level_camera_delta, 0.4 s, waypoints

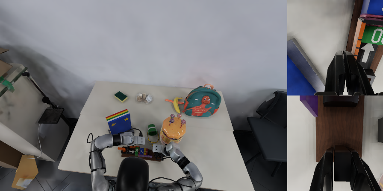R 125 1005 324, -42 91 5, 11 0 99, 14. L -49 973 382, 11 98 14, 0 14 -99, 0. Camera 1030, 2 77 64, 100 -3 0

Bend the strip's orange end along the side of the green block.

R502506495497501499486 L500497505497499499500
